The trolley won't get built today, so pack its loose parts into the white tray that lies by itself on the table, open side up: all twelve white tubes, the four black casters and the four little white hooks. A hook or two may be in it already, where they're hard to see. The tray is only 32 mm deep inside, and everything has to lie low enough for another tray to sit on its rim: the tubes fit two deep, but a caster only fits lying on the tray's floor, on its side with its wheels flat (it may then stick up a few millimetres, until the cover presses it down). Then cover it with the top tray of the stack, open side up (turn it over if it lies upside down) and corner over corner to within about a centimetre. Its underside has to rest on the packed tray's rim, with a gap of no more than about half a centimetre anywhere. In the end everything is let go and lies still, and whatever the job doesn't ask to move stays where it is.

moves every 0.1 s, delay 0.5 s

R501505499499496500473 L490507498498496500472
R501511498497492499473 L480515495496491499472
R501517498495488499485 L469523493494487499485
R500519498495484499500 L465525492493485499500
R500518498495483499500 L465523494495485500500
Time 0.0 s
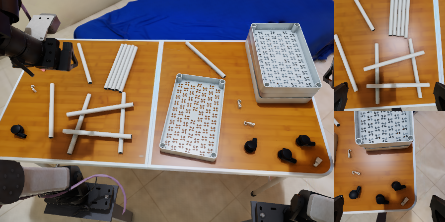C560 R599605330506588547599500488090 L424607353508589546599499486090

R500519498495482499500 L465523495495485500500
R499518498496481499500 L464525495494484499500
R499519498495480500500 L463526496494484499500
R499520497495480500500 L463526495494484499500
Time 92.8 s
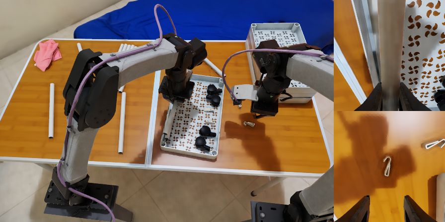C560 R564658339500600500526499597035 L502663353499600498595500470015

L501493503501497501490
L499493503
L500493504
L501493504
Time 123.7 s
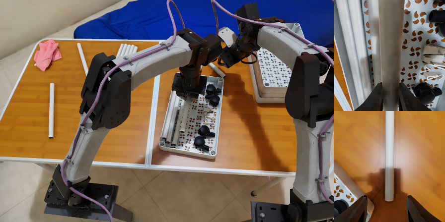C560 R547661398473589537582501558040 L512660354501600501598499478015

L499502498
hold
L501498501
L501498501
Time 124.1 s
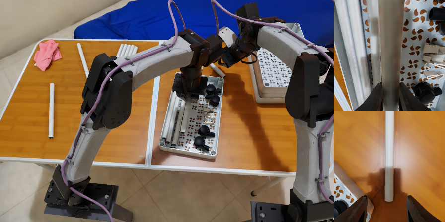C560 R547661398473589537582501558040 L512661353500600500597500478015

L501498501
hold
hold
hold
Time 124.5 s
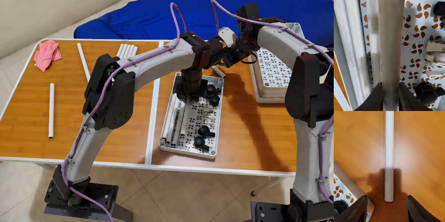C560 R547661398473589537582501558040 L512662353499600499598501478015

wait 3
R497510506501500501500 L500510500
R495521511503501502500 L500521500
R492534516504501503500 L500533500
R490547519503501503500 L500541499
R491545518502501503500 L502537501
R491539517 L503536502
R490530515 L503534502
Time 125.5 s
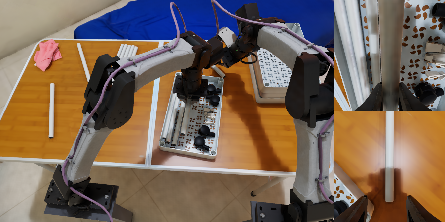C560 R546661399472588539581500558040 L512663353499600499598501478015

R489524515 L498528502
R489522515 L493523501
R490514512 L493516501
R493508509 L496510501
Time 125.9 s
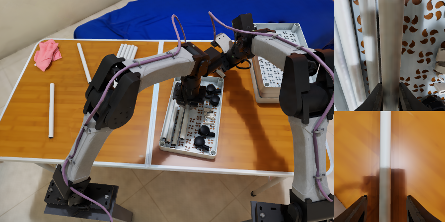C560 R545674403471587540582501557040 L512673352499600499598501478015

R495509505 L498505502500500500514
R496509504 L497505502500500500507
R496509503500500500460 L496505501500500500505
R496509503499500500460 L496505501
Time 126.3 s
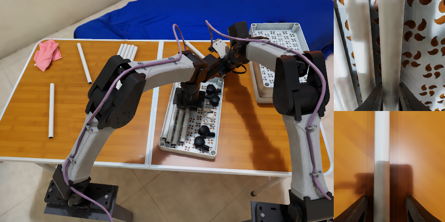C560 R544680406470586541582501557040 L511679352499600499598501478015

R496509502499501500482 L496505500
R497509502499501500486 L497503500
R497509501499501500486 L497503499
R497509501499500500486 L497503499
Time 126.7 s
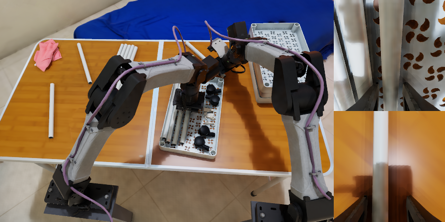C560 R543680407470586542582500557029 L511679352499600499598501478023

R497509500 L497490499
R498509498 L497477500
R499496497 L492457500
R500483496 L487437501500498500500
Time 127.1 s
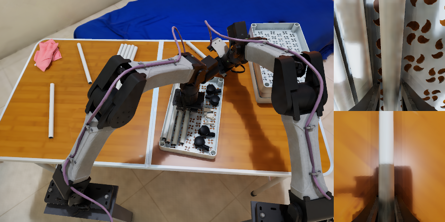C560 R543680407470585543582501557015 L511680352500600499598500478021

R499469494498501499490 L477439503502497499500
R499455492 L467448504503496498500
R499443492500502499490 L458464502502496498500
R502445494 L468481500
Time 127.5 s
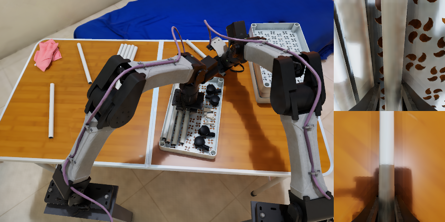C560 R542680408469585543582500557015 L510679352498600497598501478021

R498446484503507499490 L471487501501498500500
R494447475505511500490 L473487503502498498500
R490450466506515500490 L465485503503498498500
R491453480508512500490 L475482506504498497500
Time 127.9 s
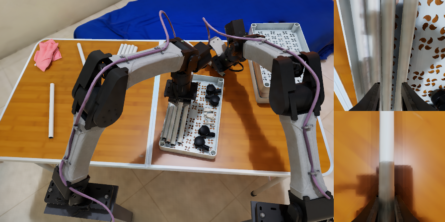C560 R541678406470587539582503557015 L500665353499600498598501483021

R490458482509513501490 L476481509505498496500
R493464481509515501490 L475484508505498496500
R495469471508518500490 L466486505504498497500
R496465482509515501490 L474485506504498497500
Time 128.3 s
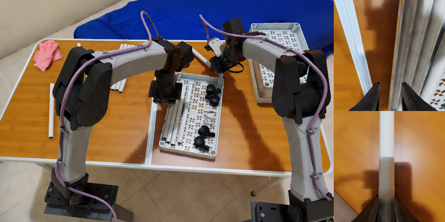C560 R539673397474589537586504551015 L488667352496600494599503486021

R493465482509515501490 L475485508505498497500
R494466481510517501490 L474485508505499497500
R495468472509519501490 L466487506504498498500
R496467480509516501490 L473486507504498498500
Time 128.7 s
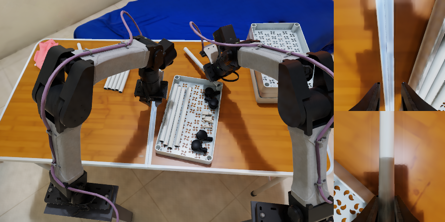C560 R533671386480590539591503542015 L477665353497600494600502491021

R496469480508516501490 L473486507504499498500
R497470479508518501490 L472487506504499498500
R497472470508520500490 L465487505504499498500
R498471478508516501490 L473487506504499498500
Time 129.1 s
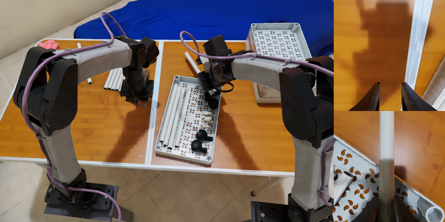C560 R529670377484590542594501533015 L468665354498600495600502494021

R498471476508517501490 L473487507504499499519
R500473475507519501490 L472487507504500499519
R501475467506521500490 L465488505504499499511
R502475475506517500490 L471488505504499499500
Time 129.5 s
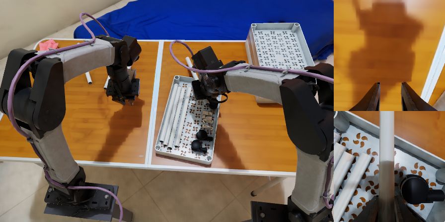C560 R523669366491589544598500519015 L454664355499600495600501499021

R502476474506517500490 L471487506504499499500
R504476473506519499490 L470488507504500499500
R504477468506520499490 L463488506504499499500
R506476476506516499490 L472488505504499500500
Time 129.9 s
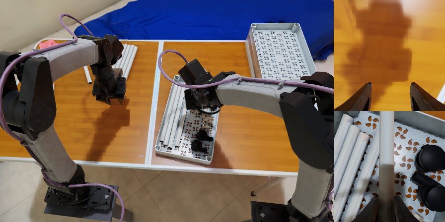C560 R518668357496589546600500509015 L445664356499600495600501502040

R508475482507514500490 L473488505504500500500
R510475488507514500490 L470488506504500500500
R509475488507514500490 L462488507504499500500
R509475492507510500490 L470488507504499500500
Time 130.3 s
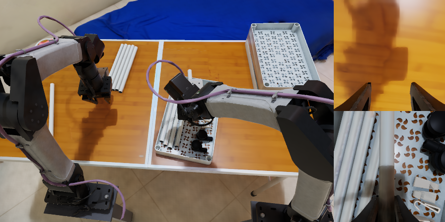C560 R514668347503589546600499496015 L434663357500600495600500507040

R508474498507507500490 L472487508504500500500
R510474505507506500490 L470487510504500500500
R510474508507505500490 L461487512504499500500
R509474509507504500490 L469489511503499500500
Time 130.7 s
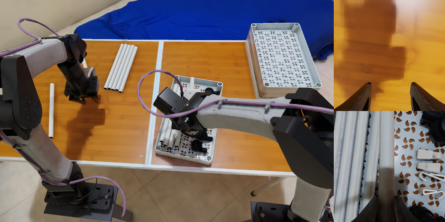C560 R511668338509588546599498484015 L421663357501600495599500512040

R508473509507503500490 L471492509501500500500
R506475508506502501490 L470492507501500500500
R504480506505501501490 L462491509501499500500
R502490503 L469491507
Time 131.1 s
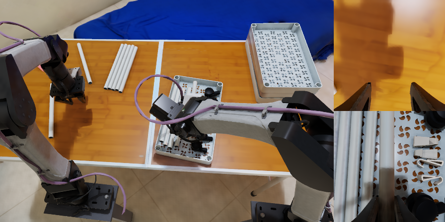C560 R511668335511588545598498480015 L409662358500600497599500515040

R502499501 L472491508501499500500
R502504500 L476492506
R501504500 L474492508501500500500
R500504500 L474492506501499500500
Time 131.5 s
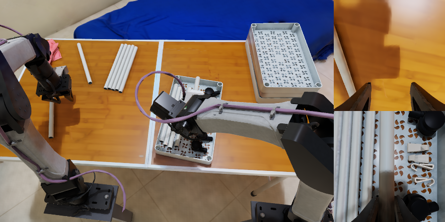C560 R512663336512586549598499479015 L400662359501600497598500517040

R500504500 L480492506
R500504500 L485492506501500500500
R500504500 L488493506
R500503500 L489493506
